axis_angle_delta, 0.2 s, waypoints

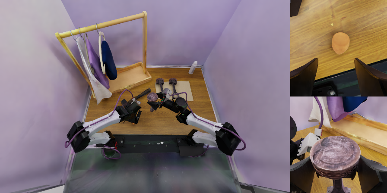R 247 -9 250, 49 87 8, 87 -49 -2, 71. L 156 135 81, 35 -16 -92, -36 -93 2, 69. Camera -143 40 976, 49 0 -87, -1 -100 0

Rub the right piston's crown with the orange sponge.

right position: 0.0 0.0 0.0; gripper: 3.0
left position: -0.1 -0.1 0.2; rotation: 0.41 0.11 0.91 4.5; gripper: 7.0
